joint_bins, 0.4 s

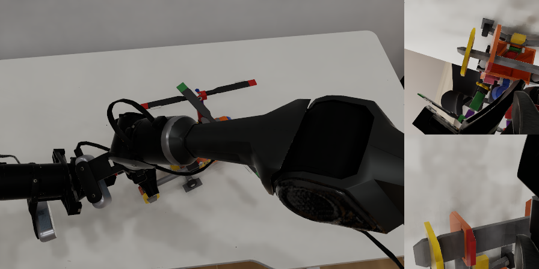R joints 56 144 -104 -24 37 -38, 336 112 107, 35 12 -93, 87 33 37, 13. L joints 9 134 -46 -91 60 -22, 306 167 116, 19 -85 -49, 90 35 -26, 11. Camera 19 24 718, 51 -6 -86, -11 -99 0

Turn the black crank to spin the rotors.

128 128 128 128 128 128 10 129 129 122 132 128 123 0
